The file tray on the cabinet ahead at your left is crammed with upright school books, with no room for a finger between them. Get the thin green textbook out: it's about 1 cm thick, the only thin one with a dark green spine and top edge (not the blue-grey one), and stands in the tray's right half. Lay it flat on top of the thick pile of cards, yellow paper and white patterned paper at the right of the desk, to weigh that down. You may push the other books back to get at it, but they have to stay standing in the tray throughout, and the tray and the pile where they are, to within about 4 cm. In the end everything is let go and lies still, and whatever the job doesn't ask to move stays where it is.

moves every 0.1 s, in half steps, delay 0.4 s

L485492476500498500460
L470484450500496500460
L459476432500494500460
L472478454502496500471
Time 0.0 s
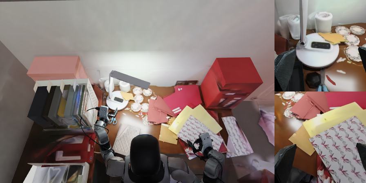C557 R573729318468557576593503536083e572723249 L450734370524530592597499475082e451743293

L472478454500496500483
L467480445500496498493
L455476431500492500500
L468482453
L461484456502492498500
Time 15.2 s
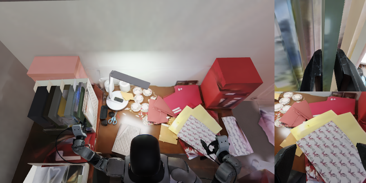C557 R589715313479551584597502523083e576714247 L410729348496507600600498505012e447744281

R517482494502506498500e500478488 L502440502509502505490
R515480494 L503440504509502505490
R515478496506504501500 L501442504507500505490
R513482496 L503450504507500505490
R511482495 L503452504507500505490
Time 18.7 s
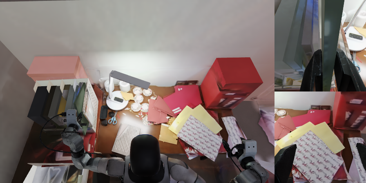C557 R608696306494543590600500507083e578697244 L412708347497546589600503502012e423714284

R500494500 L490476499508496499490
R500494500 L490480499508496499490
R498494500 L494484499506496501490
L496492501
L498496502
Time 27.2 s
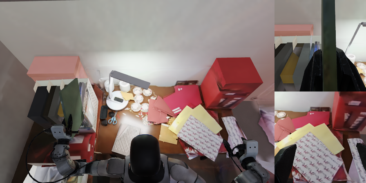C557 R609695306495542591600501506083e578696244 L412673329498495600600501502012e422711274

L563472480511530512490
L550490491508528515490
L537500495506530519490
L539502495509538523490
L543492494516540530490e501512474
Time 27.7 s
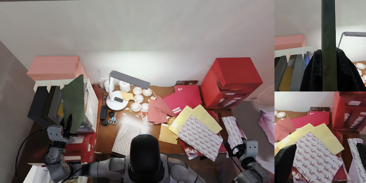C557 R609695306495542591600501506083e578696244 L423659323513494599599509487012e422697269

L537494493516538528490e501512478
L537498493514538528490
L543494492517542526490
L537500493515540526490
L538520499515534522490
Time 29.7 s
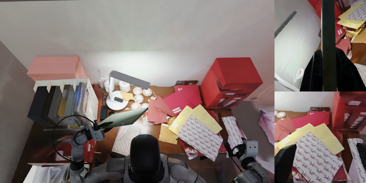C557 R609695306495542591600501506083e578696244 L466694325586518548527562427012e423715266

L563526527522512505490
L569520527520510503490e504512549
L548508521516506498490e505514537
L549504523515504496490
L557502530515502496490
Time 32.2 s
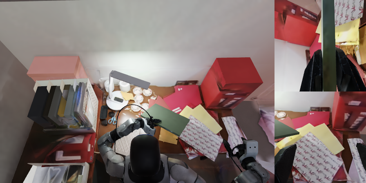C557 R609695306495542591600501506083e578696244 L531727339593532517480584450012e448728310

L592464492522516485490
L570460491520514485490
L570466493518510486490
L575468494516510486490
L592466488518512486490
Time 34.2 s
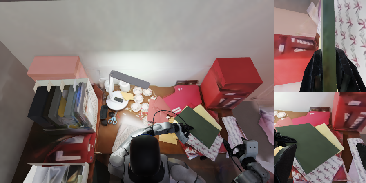C557 R609695306495542591600501506083e578696244 L580742332593536505467590471012e493721313

L516490486501506490490
L514494486499506492490
L512490483499504492490
L512486483499504494490
L512484483501504494490
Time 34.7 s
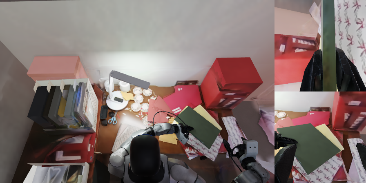C557 R609695306495542591600501506083e578696244 L581743332594533506470591472012e493721313

L512484485499504494490
L512484485499504494490
L512484485499504494490
L510484485499506494490
L510484487499506496490
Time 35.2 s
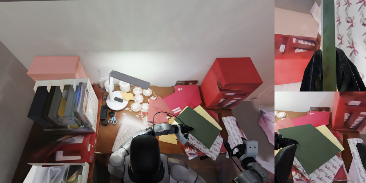C557 R609695306495542591600501506083e578696244 L581744332595532506471592472012e494721312

L508486489499504496490
L507486493
L504490501
L501492506
L501494506
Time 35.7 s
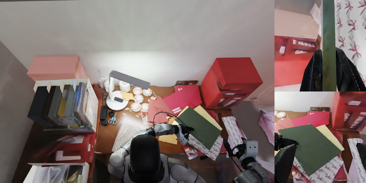C557 R609695306495542591600501506083e578696244 L582744331595531504471592473012e495721312

L499496506
L499496506
L499496504
hold
hold
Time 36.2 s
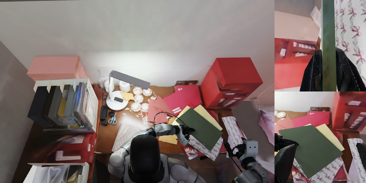C557 R609695306495542591600501506083e578696244 L582743330595531503471592472012e495721311

hold
hold
hold
L494516499501500506540
L488532500500500512540
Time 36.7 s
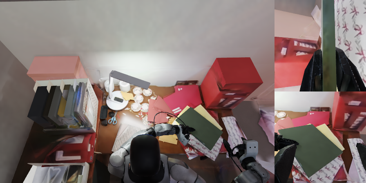C557 R609695306495542591600501506083e578696244 L582743330595530503472592472012e495721312

L474552499499500524531
L464568499498500530511
L450562497500500528500
L443556490501502526500
L433538489499502520500
L429526488500502514500
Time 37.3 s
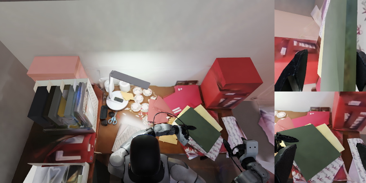C557 R609695306495542591600501506083e578696244 L581744330595532504470591472050e493722312

L425494488501502510500
L423470488501502510500
L421444489499500510500
L421432489496500512500
L446458493497498510500
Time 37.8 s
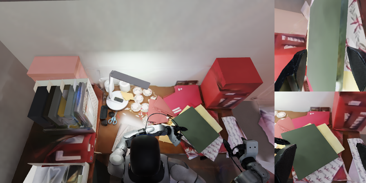C557 R609695306495542591600501506083e578696244 L568749330592540504463588471051e480727315

L472492498495498509500
L487518504494498511500
L489528509494496513500
L489530509496496514500
L488530511496496514500
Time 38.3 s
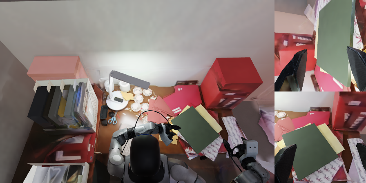C557 R609695306495542591600501506083e578696244 L555734327592539502463589474051e467727317

L491526509499496510500
L493518507499498508500
L496510503
L498506502
hold
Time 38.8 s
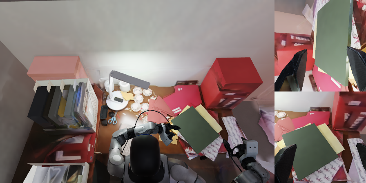C557 R609695306495542591600501506083e578696244 L554735327591541502461588472051e467727317

hold
hold
hold
hold
hold
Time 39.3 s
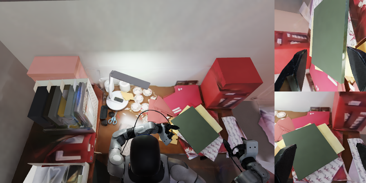C557 R609695306495542591600501506083e578696244 L554737328590544502459586471051e467727316

hold
hold
hold
hold
hold
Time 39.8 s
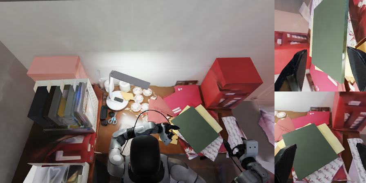C557 R609695306495542591600501506083e578696244 L554737328590544502458586471051e467727317

hold
hold
hold
hold
hold
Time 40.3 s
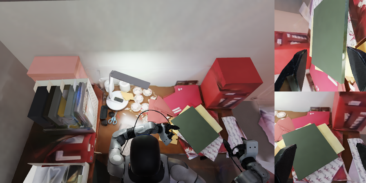C557 R609695306495542591600501506083e578696244 L554737328590544502458586472051e467727317

done
